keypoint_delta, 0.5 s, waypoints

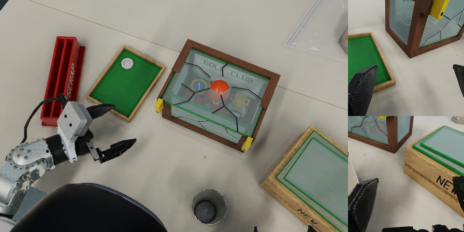R 180 590 23, 1 37 93, 100 -8 1, 83. L -104 613 220, 84 26 48, 53 -17 -83, 83. Camera 681, 0 93 36, 100 0 0

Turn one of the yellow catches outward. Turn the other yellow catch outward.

R448494586517430524517445503 L555461474485478568447444541
